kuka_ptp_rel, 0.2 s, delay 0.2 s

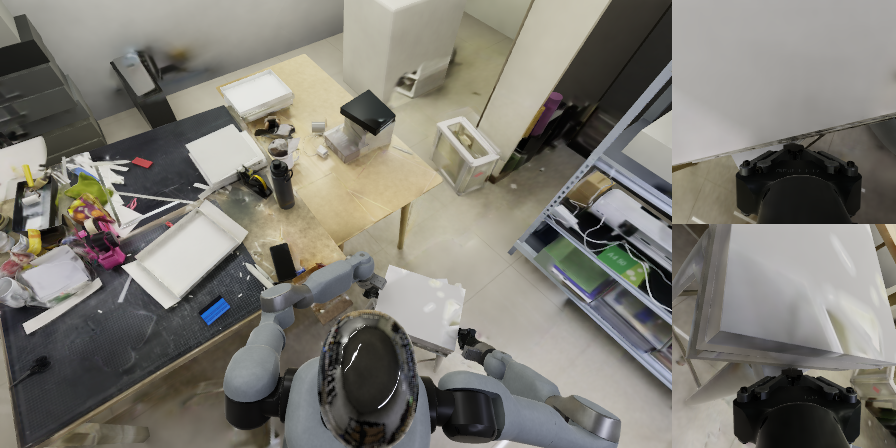R joints -74 23 -19 82 -4 5 7, 366 -421 -149, 66 22 -72, 75 -25 61, 0. L joints 21 -84 46 -51 20 11 58, 473 -104 -144, -1 -31 -95, -86 49 -15, 0. Camera -92 35 1283, 55 4 -84, 6 -100 0

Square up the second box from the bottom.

R: PTP_REL {A1 -0.56, A2 -0.69, A3 0.71, A4 1.39, A5 0.49, A6 -0.35, A7 0.01}
L: PTP_REL {A1 -0.02, A2 0.43, A3 -0.32, A4 -1.47, A5 0.00, A6 1.05, A7 0.50}
